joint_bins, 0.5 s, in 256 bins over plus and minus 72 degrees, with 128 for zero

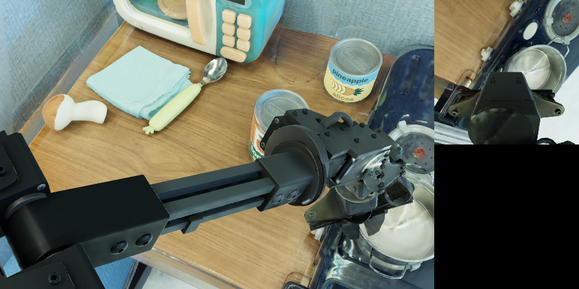R joints -29 4 22 -4 47 -66, 293 -170 92, 15 -18 -97, 62 -75 23, 8. Camera 33 -148 594, 46 25 -85, 48 -88 0

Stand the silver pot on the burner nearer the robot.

128 128 127 128 129 128 0
